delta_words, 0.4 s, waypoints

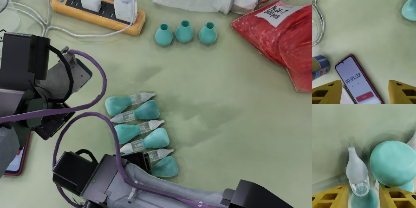R -21 776 182, 25 88 41, -24 -36 90, 29. L -196 664 286, -6 90 44, 71 35 -61, 48. Camera 801, 0 92 39, 100 0 0

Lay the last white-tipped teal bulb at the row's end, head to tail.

R right 10 up 15 near 15 tipnear 1 cw 2 tipleft 2 close 1 L right 0 open 1
